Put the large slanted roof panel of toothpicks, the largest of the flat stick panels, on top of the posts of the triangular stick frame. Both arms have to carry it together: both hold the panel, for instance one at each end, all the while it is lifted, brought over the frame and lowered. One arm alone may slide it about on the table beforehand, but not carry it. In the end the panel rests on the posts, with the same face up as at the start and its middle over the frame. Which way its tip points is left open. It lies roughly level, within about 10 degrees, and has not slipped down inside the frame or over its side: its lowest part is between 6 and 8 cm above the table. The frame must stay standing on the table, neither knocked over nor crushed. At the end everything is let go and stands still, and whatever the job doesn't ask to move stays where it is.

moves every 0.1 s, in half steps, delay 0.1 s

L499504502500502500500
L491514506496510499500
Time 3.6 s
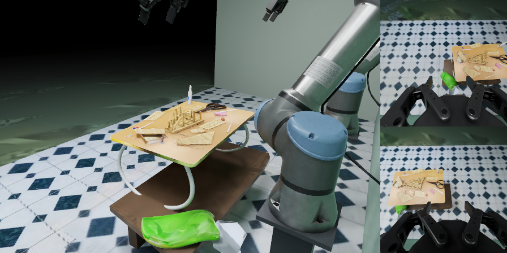C523 R591502563460588526558502581087 L482502417461587529558500581088

L482530515490522500500
L473548525484536499500
L468564536481546499500
L463582545478556499500
L463598557476564500500
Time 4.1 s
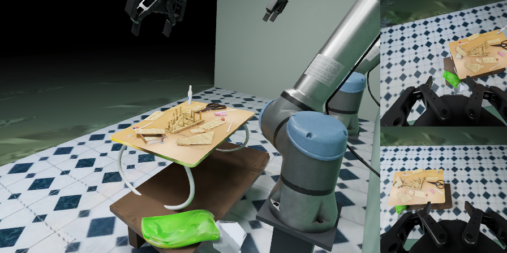C523 R591502563460588526558502581087 L477511422468590528576507565088

L467612567473572500500
L475624580471580499500
L485636587471584499500
L497644595471588499500
L510650597473590500500
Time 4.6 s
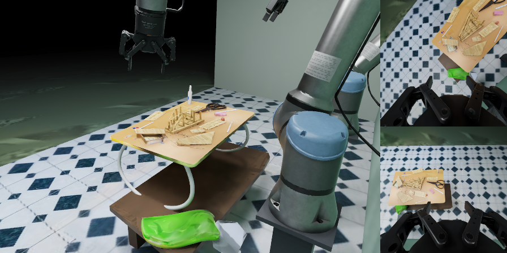C523 R591502563460588526558502581087 L471542441485596522599515501088

L526654599474592499500
L539656594476592500500
L550652589477588498500
L557644579478584499500
L561632570480578498500
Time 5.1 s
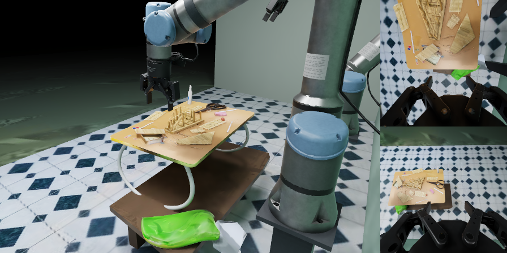C523 R591502563460588526558502581087 L480576462497600509575508434088

L563620556482570497500
L558602546485560497500
L552584534488548496500
L540562523491538499500
L527540514494524498500
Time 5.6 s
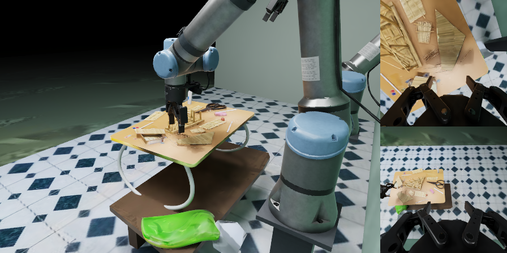C523 R591502563460588526558502581087 L492598472500600498538498408088

L511518505497510500500
L503506502
hold
hold
hold
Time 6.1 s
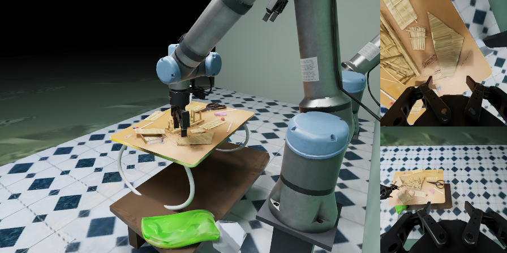C523 R591502563460588526558502581087 L494600472500600497534497406088

hold
L500502500500500500472
L500504500500500500472
L500506500500500500473
L501506498500500500491
L501506498
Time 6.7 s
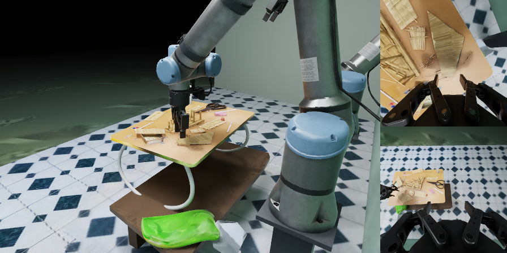C523 R591502563460588526558502581087 L494601472500600497534497406060

L501506498
L500504500
L500504500
L500504500
L500506500
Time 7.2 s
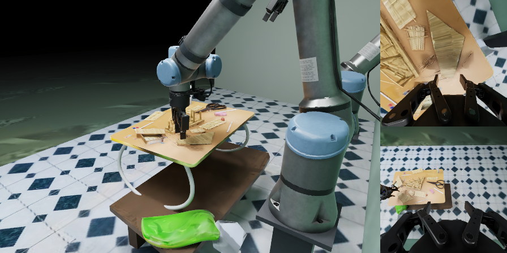C523 R591502563460588526558502581087 L494602472500600497534497406060

L500506500
L500506500
L501506498
L501506498
L501506498
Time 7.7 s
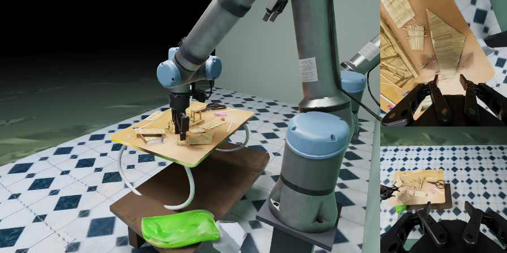C523 R591502563460588526558502581087 L494603472500600497534497406060

L498506499
L498506499
L498506499
L500506500
L500506500
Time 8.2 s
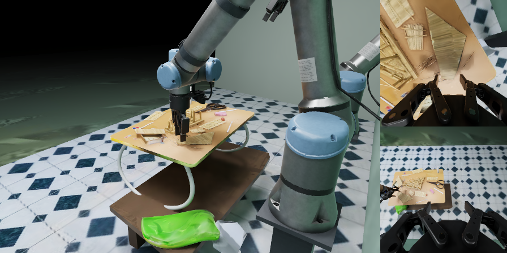C523 R591502563460588526558502581087 L494604472500600497534497406060

L500504500
L501504498
L500504497
L498506499
L498506499
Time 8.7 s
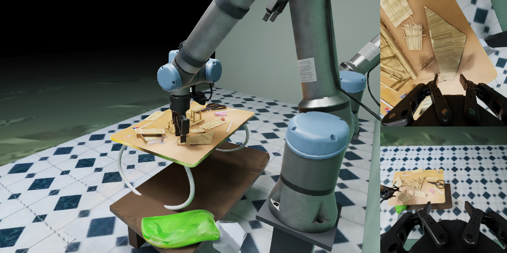C523 R591502563460588526558502581087 L494605472500600497534497406060

L500506500
L500506500
L500506500
L500506500
L500506500
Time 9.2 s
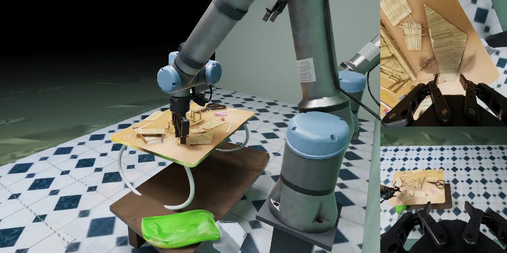C523 R591502563460588526558502581087 L494606472500600497534497406060

L500506500
L501506498
L501506498
L500504500
L498504499
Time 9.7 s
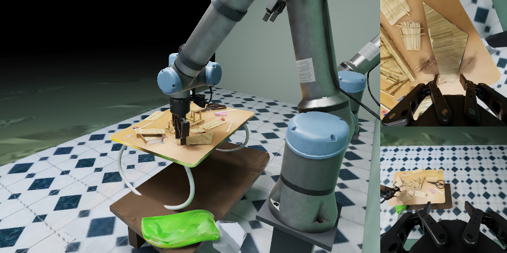C523 R591502563460588526558502581087 L494608472500600497534497406060

hold
L498504499
L500504500
L500504500
L498504499
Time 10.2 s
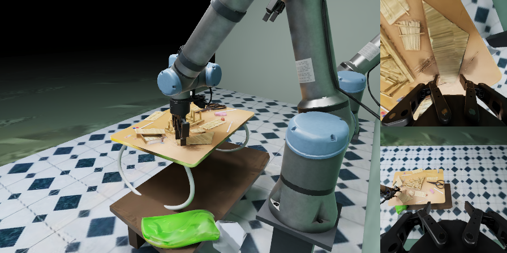C523 R591502563460588526558502581087 L494608472500600497534497406060

L498504499
L500504500
L500504500
L500504500
L500500500
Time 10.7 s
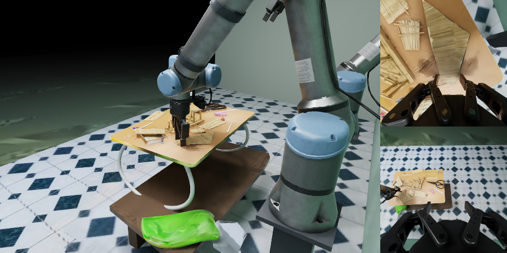C523 R591502563460588526558502581087 L494609472500600497534497406060

hold
L500498500
L500496500
hold
L500498500500500500460
L499498502500500500460
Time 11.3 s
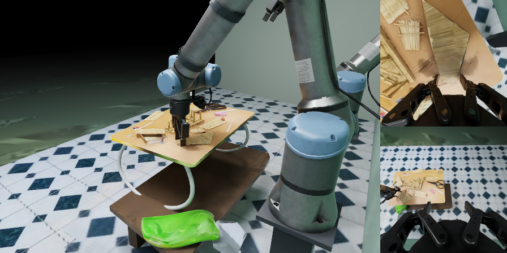C523 R591502563460588526558502581087 L494609472500600497534497406058

L500498500500500500460
L501500498500500500460
L501500498500500500460
L501500498500500500460
hold
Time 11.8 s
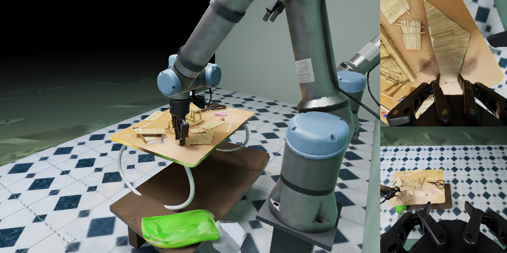C523 R591502563460588526558502581087 L494609473499600497534498406049

L501494498504500505490
L501490498508500510490
L501486498510502514490
L500486500510502514490
L500486500510504514490
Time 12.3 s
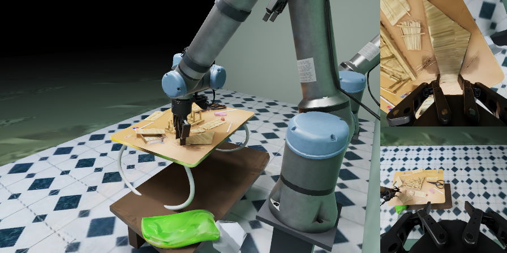C523 R591502563460588526558502581087 L494607472492600502533505406049

L500486500510506514490
L500492500508508510490
L500496500504508505490
hold
L498500499499504502490
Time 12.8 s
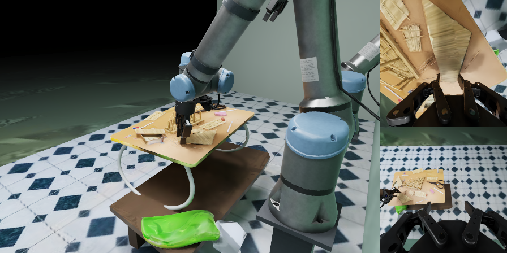C523 R591502563460588526558502581087 L494606472486599507528511405049

hold
hold
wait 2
R497502500
R491504499497502500500
R481510496494506501500
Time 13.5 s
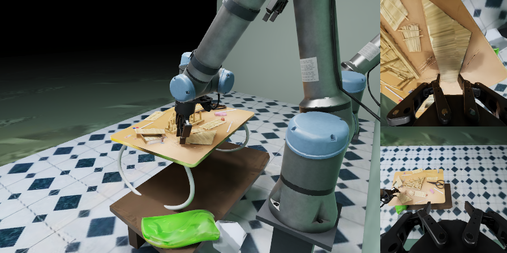C523 R591502563460588526558502581087 L494606472486599507527511404049

R469518493492510501500
R457524492490514503500
R448532490489516502500
R442538486486520502500
R435544481484522501500
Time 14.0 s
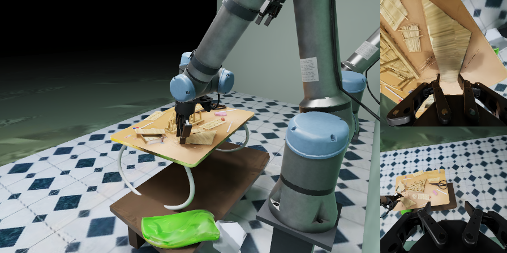C523 R581507561461589523566510574087 L494606472486599507527511404049

R428550477483524503500
R423554473482526502500
R420560468482530502500
R417566461480532501500
R416572456480534501500
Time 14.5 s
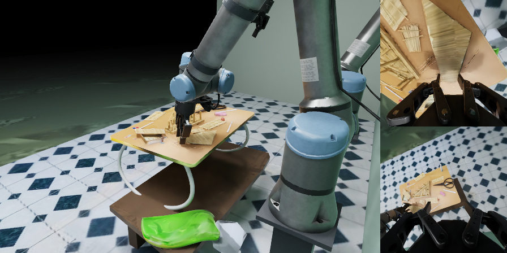C523 R564520554464591519581520556087 L494606472486599507527511404049

R418578450478534499500
R420582444478536499500
R422586438478536499500
R424590434481538499500
R431594432481540499500
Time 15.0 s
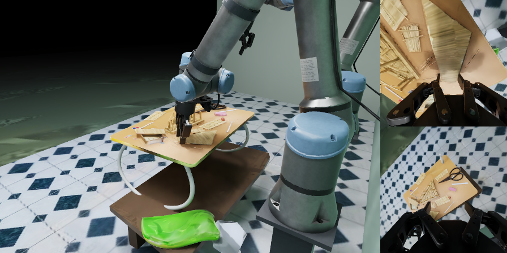C523 R546538542468594512592527527087 L494606472486599507527511404049

R437594429482540497500
R442596425481540496500
R447596422482540495500
R455598422483540496500
R463596423486540495500
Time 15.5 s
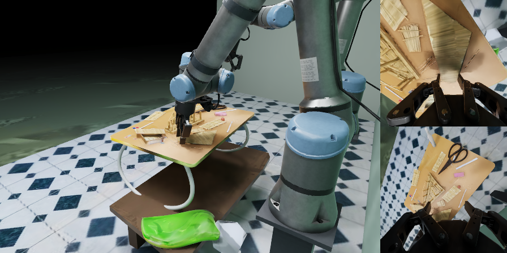C523 R533559525474596508596526492087 L494606472486599507527511404049

R470596425488538496500
R476592427489538495500
R481588430491536496500
R485584434492534494500
R492580438492532494500
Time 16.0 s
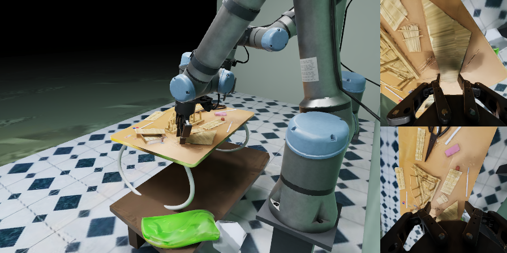C523 R527580508480598506590521462087 L494606472486599507527511404049

R496574443493530495500
R500566448493528495500
R501560454495524497500
R503552461495522497500
R504546466497518498500
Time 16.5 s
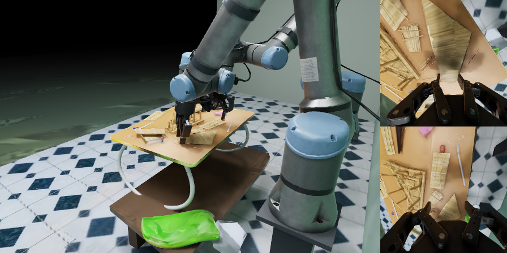C523 R527594497484599506581516443087 L494606472486599507527511404049

R504536473498514499500
R504526481498510499500
R502516490500506500500
R501508496
R501504498
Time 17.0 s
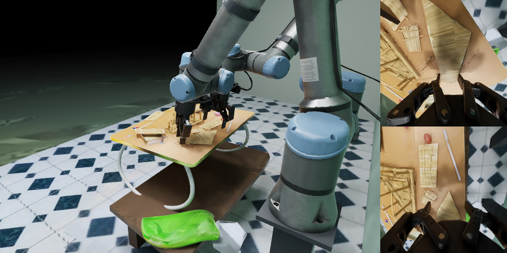C523 R527600493485599506576515437087 L494606472486599507527511404049

hold
hold
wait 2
R500502500500500500460
R500504500500502500460
R502506501500502500460
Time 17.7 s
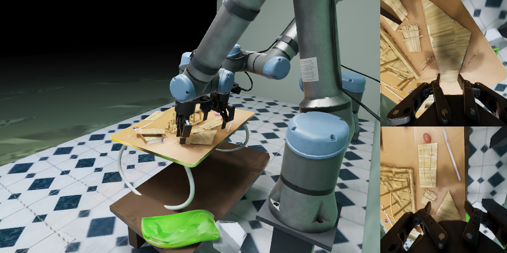C523 R527600493485599506576515437071 L494606472486599507527511404049

R502506501500502500475
R502506501500500500489
R502504501
R502506501
R502506501
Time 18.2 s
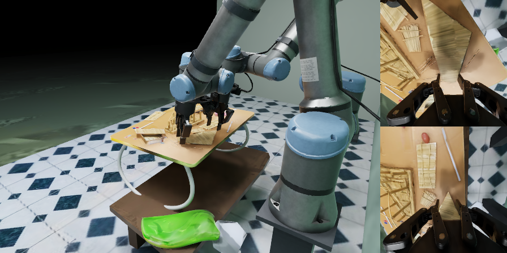C523 R528601493485599506576515436046 L494606472486599507527511404049

R502506501
R502504501
R502504501
R500506503501502498500
R500506503
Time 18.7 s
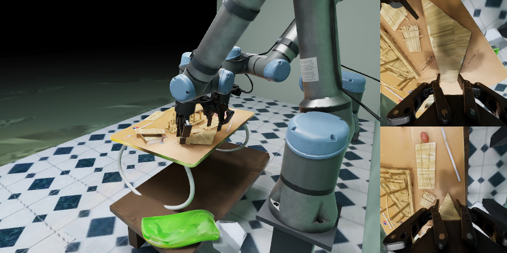C523 R528602493485599506576515436046 L494606472486599507527511404049

R500506503
hold
R500504500
R500506500
R500508500
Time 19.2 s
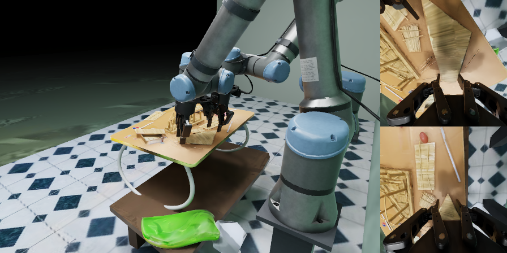C523 R528603493486599506575515436046 L494606472486599507527511404049

R500506500
R500506500
R500506500
R502504501
R502504501
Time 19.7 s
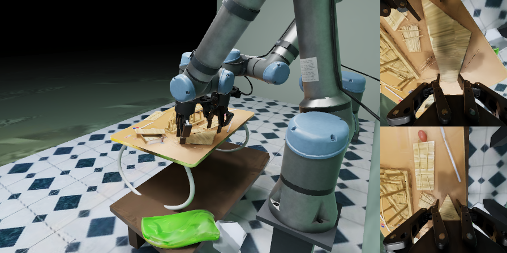C523 R528604493486599506575515436046 L494606472486599507527511404049

R500504500
R500506500
R500506500
R500506500
R500506500
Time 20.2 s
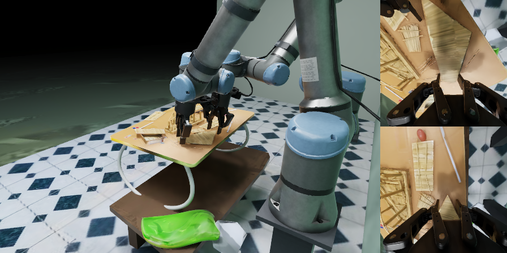C523 R528605493486599506575515436046 L494606472486599507527511404049

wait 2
R500502500
R500504500
R500506500
R500506500
R500504500
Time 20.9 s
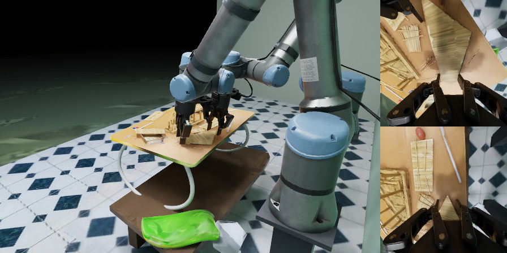C523 R528607493486599506575515436046 L494606472486599507527511404049

R500504500
hold
R500504500
R500504500
R500506500
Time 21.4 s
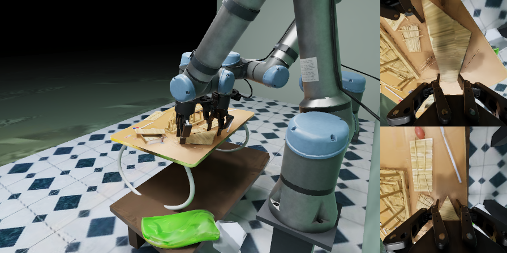C523 R528607493486599506575515436046 L494606472486599507527511404049

R500504500
R500504500
R500504500
R500504500
R500500500
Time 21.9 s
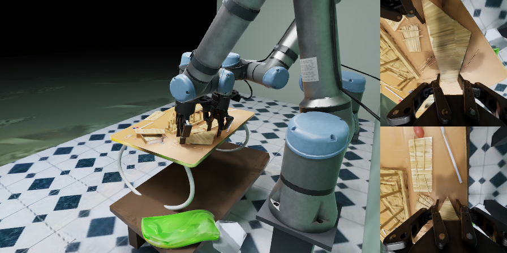C523 R528608493485599506575515436046 L494606472486599507527511404049

hold
R500498500
R500496500
R498494499
R498494499
R498496499
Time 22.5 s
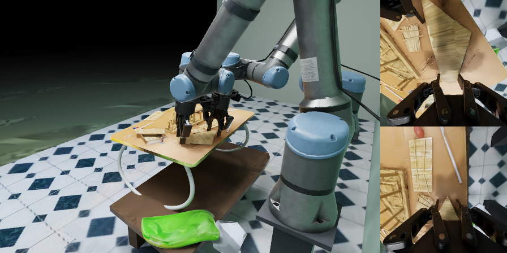C523 R528608493486599507575515436046 L494606472486599507527511404049

hold
hold
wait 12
R500500500500500500460
R500500500500500500460
R500500500500500500460
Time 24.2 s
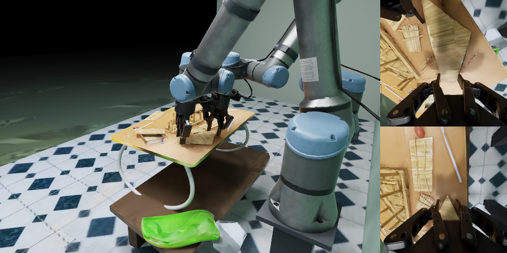C523 R528607493486599506575515436032 L494606472486599507527511404049

R500500500500500500468
R500500500500500500468
R500500500500500500468
hold
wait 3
L500500500500500500514
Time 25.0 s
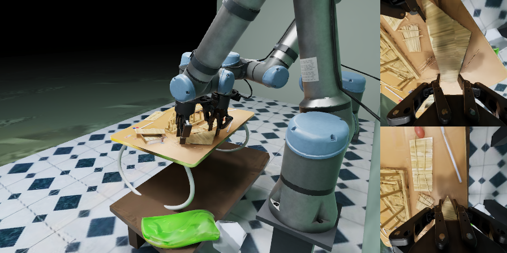C523 R528607493486599506575515436032 L494606472486599507527511404049

R500500500504500498490 L500500500500500500509
L500502500500500497509
L500504500500500493500
L500506500500500490500
R500500500501502498490 L498506499500500490500
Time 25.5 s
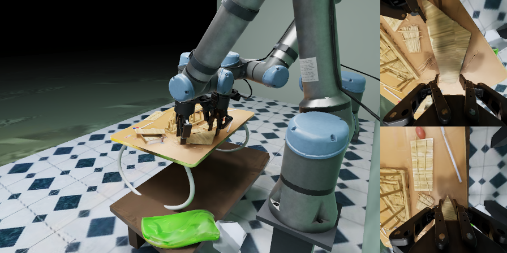C523 R528607493486599508575515436032 L494606472489599507527510404057

L498506499497500490500
L498504499499500492500
L498504499499500492500
L500504500499500492500
L497506500499500492500
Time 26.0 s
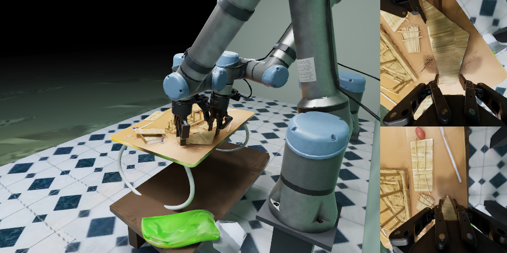C523 R528607493487599508575515436032 L494607472496600506528507404057

L499506502499500492500
L498504499499500494460
L500500500500500497460
L498500499500500500460
L498500499500500500460
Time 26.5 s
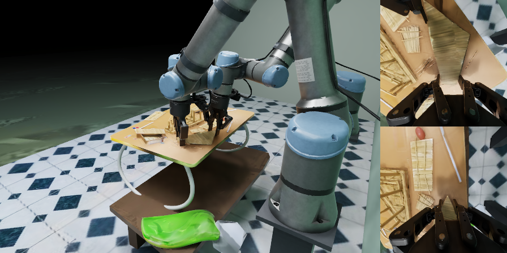C523 R528607493487599509575515436031 L494608472500600505528505404049

L498500499500500500460
L498500499500500500460
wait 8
R502494501 L500494500
R502488501 L500488500
R500472500 L500472500
R497462500500500500470 L499460502
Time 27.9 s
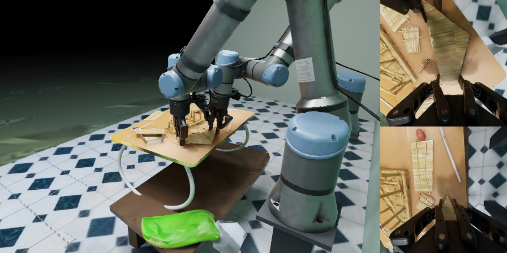C523 R528606493488599509575515436030 L494607472500600505528505404049

R497448500500500500470 L499448502
R499444502500500500470 L499444502
R499444502498498499490 L499444502500500500490
R498448503 L499448502500498497490
R495456507497496498490 L499456502498496496490
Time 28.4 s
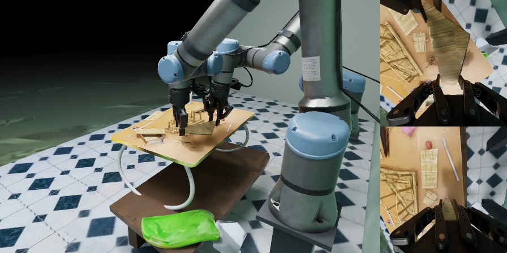C523 R528594493489599508576514436029 L494595472501600504528504404049

R494460508495496497490 L499460504496494495490
R489468516493492495490 L497468508496492495490
R485472521495488497490 L495472511496488495490
R482482526495484497490 L495482514497486493490
R483490527497484498490 L498492513497484493490
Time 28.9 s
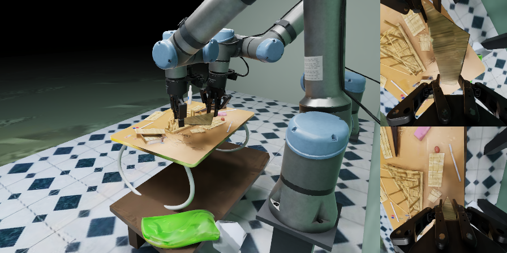C523 R525587497491599504580510441029 L493588473505600501535500406049

R483496527497486498490 L498496513499486494490
R483496525497486498490 L498498513500486497490
R480498525498486496490 L497498515500486497490
R482498526498484496490 L498500513498484496490
R480500525497484498490 L498500513498484496490
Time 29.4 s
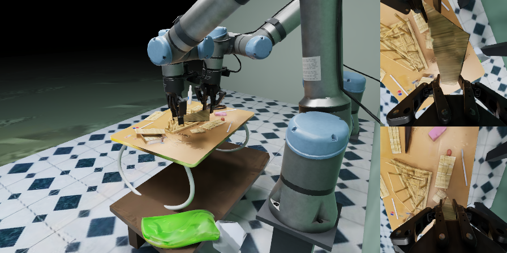C523 R521587503493600501587507451028 L492588476508600501546497411049

R480500525497484498490 L500500514498486496490
R480500525497484498490 L499500516500486497490
R486498520498488499490 L501500513500490497490
R485500519497488500490 L501500513500488497490
R483500520498488499490 L501500513500488497490
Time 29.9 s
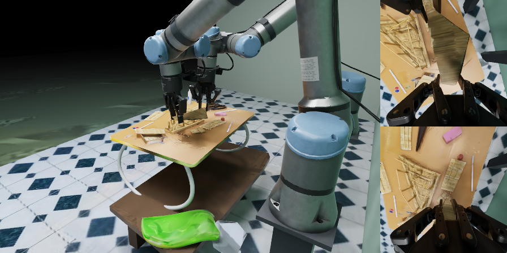C523 R518587508495600499592505460028 L491588478510599500555495416049

R477500526498486499490 L499500516500484497490
R480500525497484498490 L500500517500484497490
R480500525496484499490 L500500517498484496490
R486500517498488499490 L501500513500490497490
R484500516498490499490 L501500513500490497490
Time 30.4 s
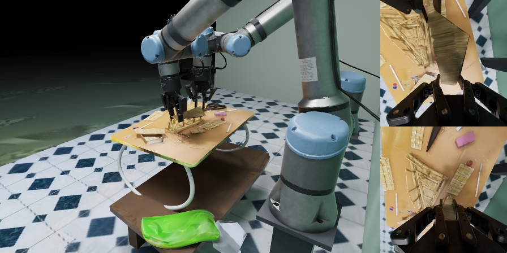C523 R513587514496600496596503471028 L490588481512599500564493424049

R482500519498488499490 L502500514500488497490
R477500523496484499490 L500500517500484497490
R477500523497484500490 L502500518500484497490
R477500523498484499490 L502500518498484499490
R484500516498488499490 L502500514498488499490
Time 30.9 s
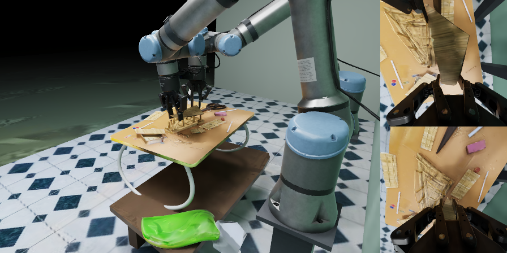C523 R509587519497600495598502482028 L490588483513599501572491432049

R484500516498488499490 L502500514500490500490
R482500515497488500490 L501500516501488498490
R477500523497484500490 L501498520500484497490
R477500523496484499490 L502498521500484497490
R477500523496482499490 L503498519500484497490
